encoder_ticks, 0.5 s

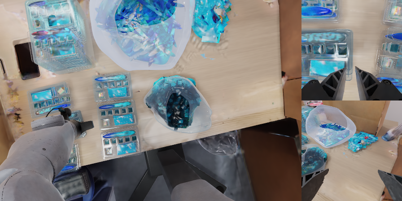R joints 13 56 -8 -128 53 31 50, 253 -400 336, 75 31 -59, 40 -92 3, 82. L joints -33 -68 104 -104 -155 15 -8, 321 350 88, 0 0 -100, 4 -100 0, 15. Camera 334 126 889, 4 -8 -100, -22 -97 7
2200,2683,1956,591,2650,2398,2621,82,1667,1272,3237,864,280,2220,1960,15

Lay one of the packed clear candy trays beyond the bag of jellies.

2200,2683,1956,591,2650,2398,2621,82,1692,1276,3228,871,278,2206,1966,15
